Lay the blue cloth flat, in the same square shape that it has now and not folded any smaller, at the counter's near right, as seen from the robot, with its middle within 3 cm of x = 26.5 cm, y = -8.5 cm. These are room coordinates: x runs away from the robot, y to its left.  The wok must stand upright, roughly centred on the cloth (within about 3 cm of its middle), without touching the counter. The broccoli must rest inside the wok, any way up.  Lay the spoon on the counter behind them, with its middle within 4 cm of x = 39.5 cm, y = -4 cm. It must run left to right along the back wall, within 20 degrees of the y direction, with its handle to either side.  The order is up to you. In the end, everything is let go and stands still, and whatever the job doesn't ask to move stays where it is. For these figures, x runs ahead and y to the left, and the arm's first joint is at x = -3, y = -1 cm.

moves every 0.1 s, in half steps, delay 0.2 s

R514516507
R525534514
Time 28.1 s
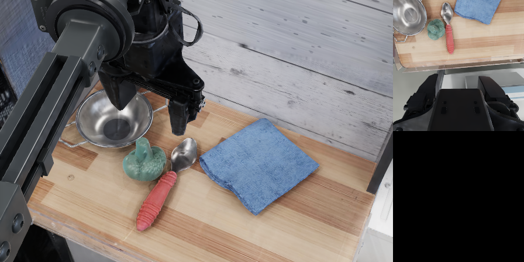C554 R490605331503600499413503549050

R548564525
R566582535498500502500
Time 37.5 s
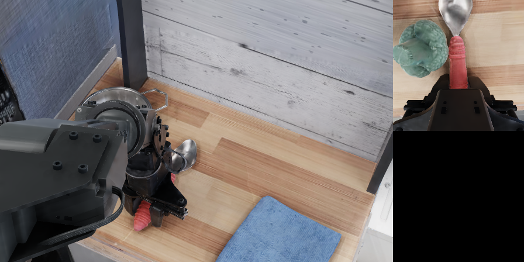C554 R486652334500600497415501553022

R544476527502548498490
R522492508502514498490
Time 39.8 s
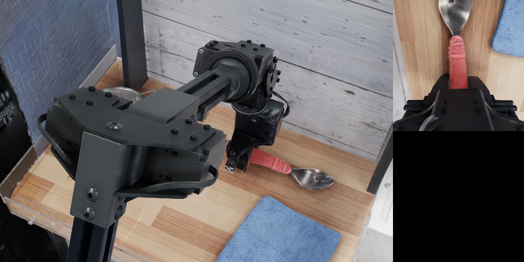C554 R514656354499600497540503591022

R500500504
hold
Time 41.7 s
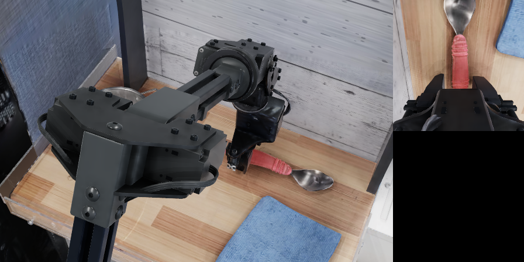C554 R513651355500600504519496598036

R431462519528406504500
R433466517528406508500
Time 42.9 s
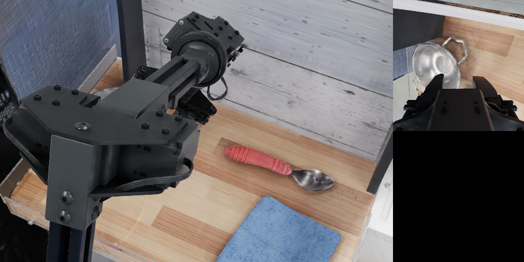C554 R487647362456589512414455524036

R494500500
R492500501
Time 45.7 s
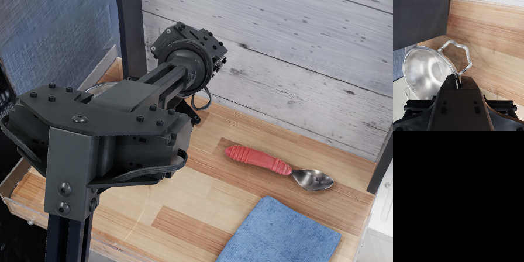C554 R482645362454588510415453523006

R506490500
R504492500
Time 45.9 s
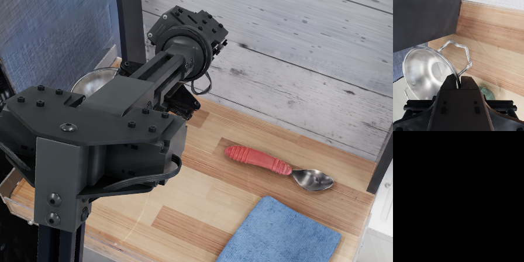C554 R482644362454588511415453523006

R504494500
R504494500
R502494500
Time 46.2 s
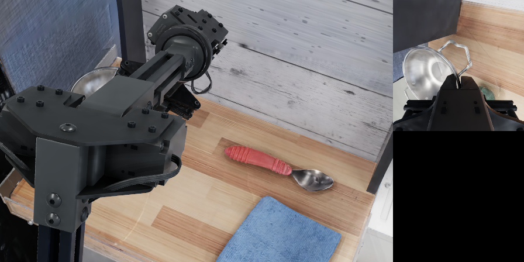C554 R483644362455589510414454523006

R502494500
R502496502
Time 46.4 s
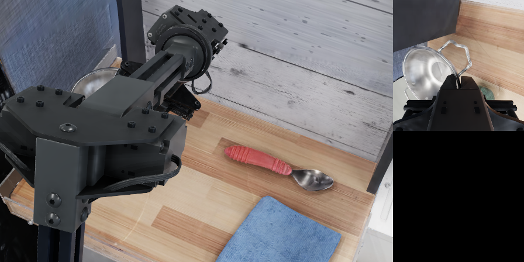C554 R483643362455589510414454523006

hold
hold
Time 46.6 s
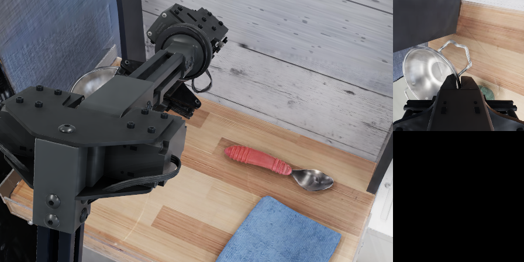C554 R483643362455589511414454523006

hold
hold
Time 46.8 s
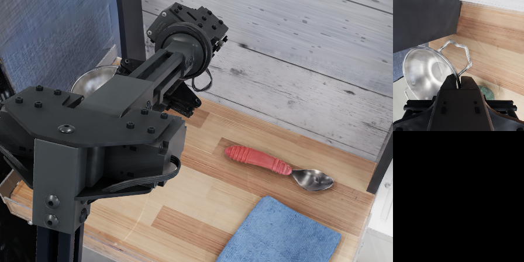C554 R483643362455589511414454522006

R511480491500488500495
R519460485500476500495
R553458466502444498495
R582466448504416498495
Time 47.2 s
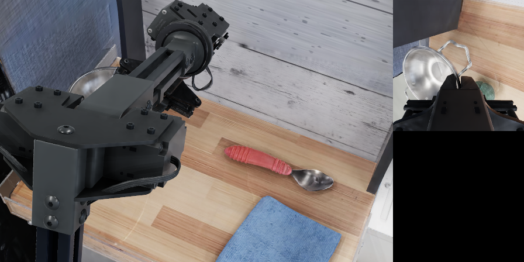C554 R483639360454589505413454516006

R598486441502412500495
R602504439500412500495
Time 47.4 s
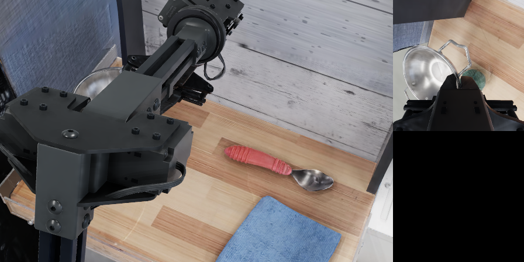C554 R493633354456589489414455477006

R597522437496410502495
R595528436496410502495
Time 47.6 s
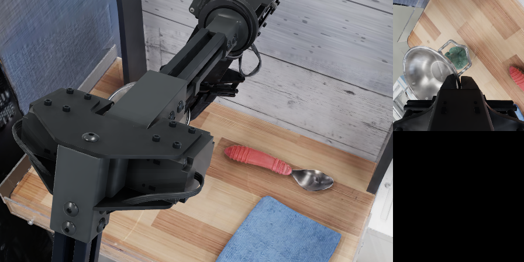C554 R501633349461590479422456455006

R592540438496410502495
R589552436496412502495
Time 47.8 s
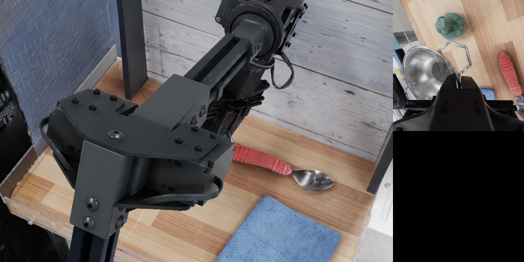C554 R510635343471590467443456430006

R563568452498438502495
R538580467496466502495
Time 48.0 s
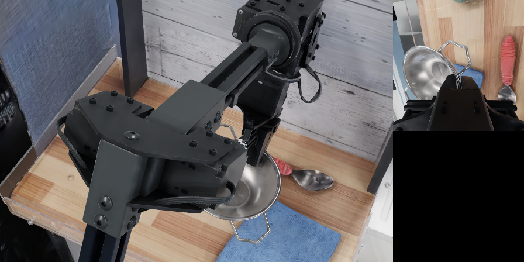C554 R520638338485590459470457415006

R515566481496484502495
R501550490496494504495
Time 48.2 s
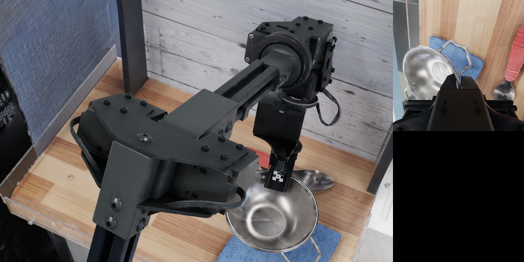C554 R525647334491590458481457412006

R498530494
R500516494
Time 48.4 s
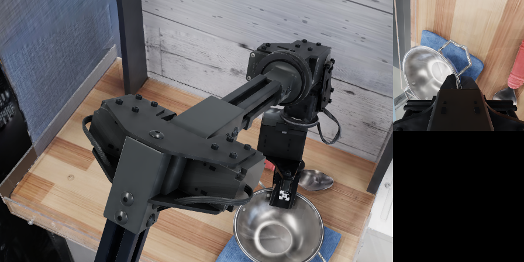C554 R525650334491590457482456412006

R500510494
R500510494
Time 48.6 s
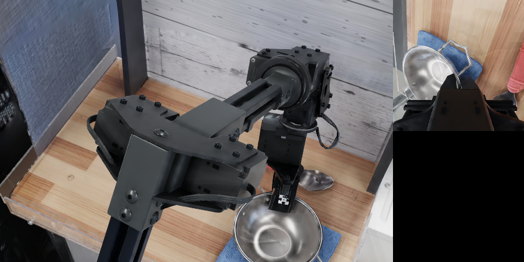C554 R525650334491590457482456412006

R500510496
R498508496
R500508494
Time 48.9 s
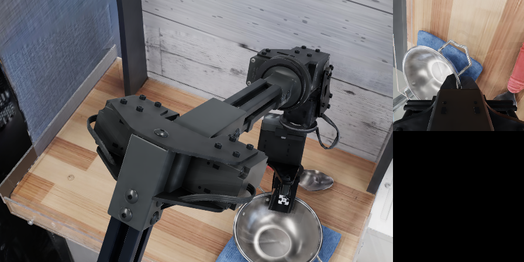C554 R525651334491590457483456412006

R500504498
hold
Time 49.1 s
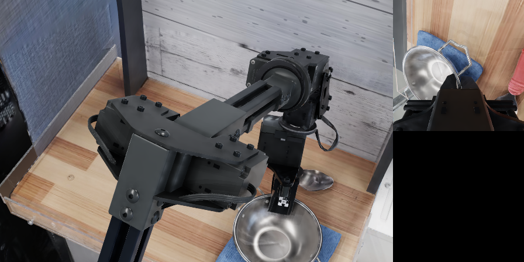C554 R525651334491589456483455412006

hold
hold
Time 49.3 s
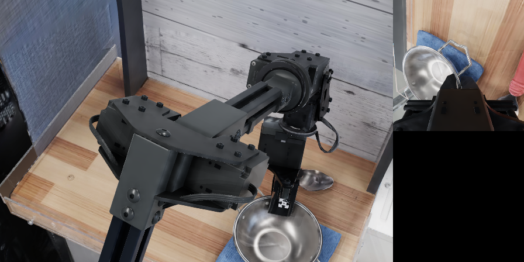C554 R525651333490589456483455412006

R500500500500500500540
R500498500500500500540
R500494500500500500535
R500492500500500500515
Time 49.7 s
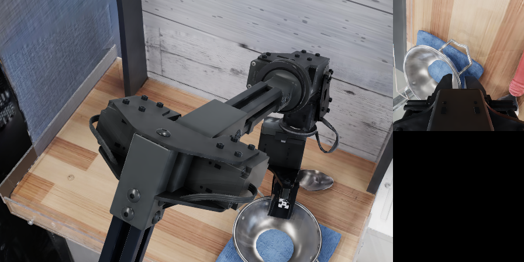C554 R525651333490589456483455412036

R502476504
R502462506
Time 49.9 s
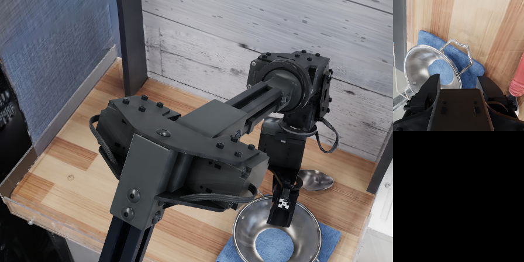C554 R525651333490589456483455412049

R487440513504512498500
R472418522512524495500
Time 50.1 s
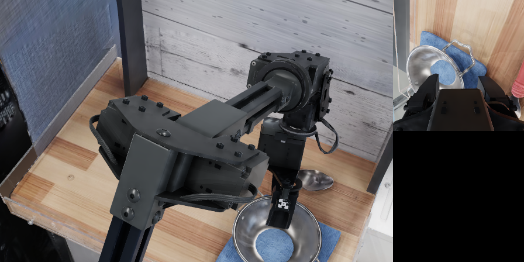C554 R524650333489588454484453413050

R435426536523554490500
R407442544531576486500
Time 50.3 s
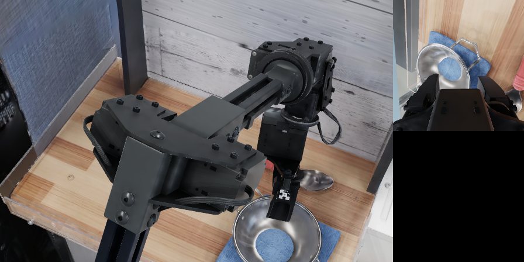C554 R522641334486590459470457415050

R391458547531576482500
R386468548530576478500
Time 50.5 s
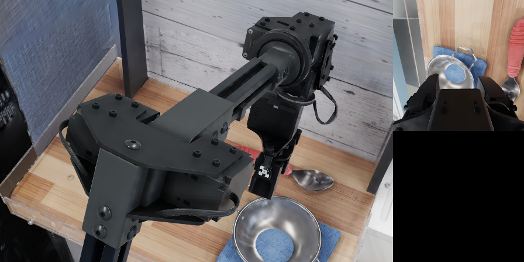C554 R516637337482594470449465422050

R387476546524574476500
R383482544522572473500
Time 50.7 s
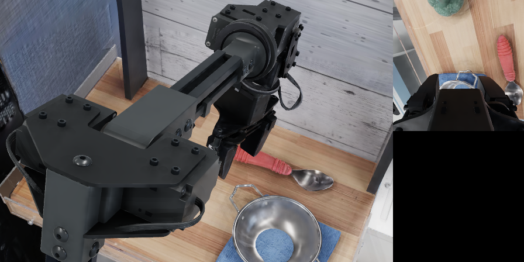C554 R504635343486598487419481445050

R395506537516560477500
R410526528509544481500
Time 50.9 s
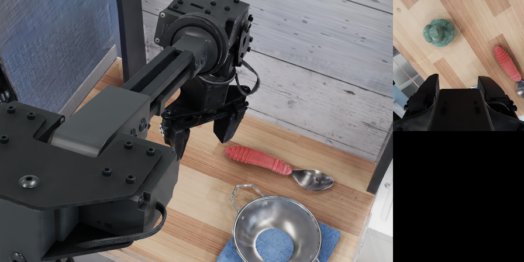C554 R496634346491599495407489465050

R445536514503520490500
R474540504
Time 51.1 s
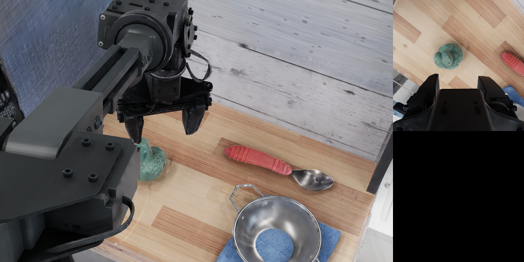C554 R488636349498600500401498484050

R490528501
R496512498
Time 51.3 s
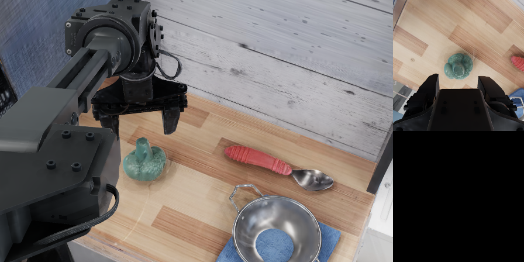C554 R484639350499600500401499483050

hold
hold
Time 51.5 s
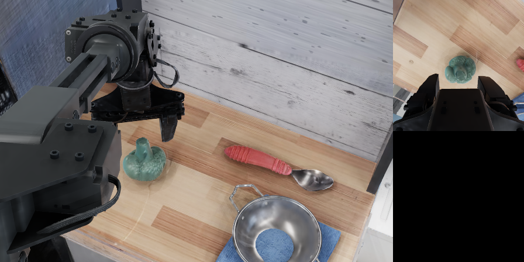C554 R484640350499600500401499483050

hold
R502518500
R506534500
R504538496
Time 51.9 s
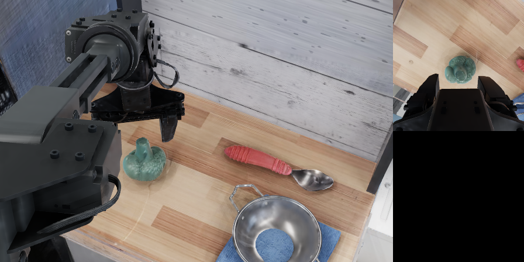C554 R484641350499600501401500483050

R502534496
R500520498
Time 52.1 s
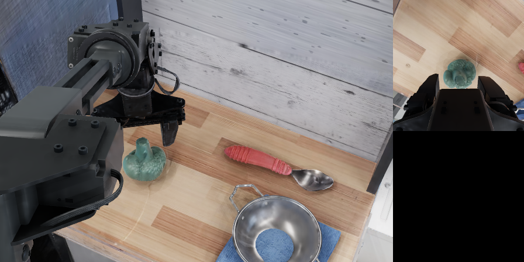C554 R484646350499600500401500483050

R500508498
hold
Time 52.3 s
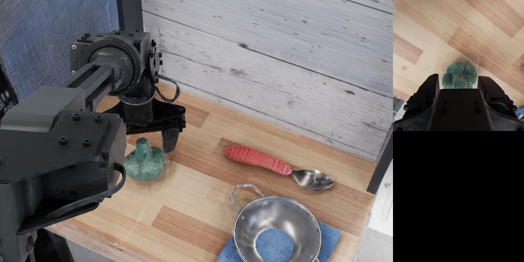C554 R484647350500600500401499483050

hold
hold
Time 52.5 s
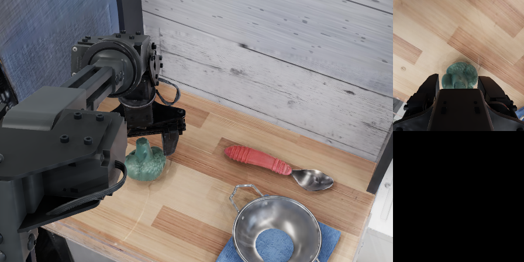C554 R484647350499600500401499483050

R500500500500502500460
R500500500500502500460
R500500500500500500465
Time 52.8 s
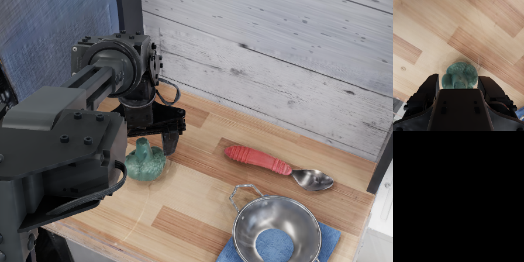C554 R484647350499600500401499483036

R500500498500500500474
R502500500500500500474
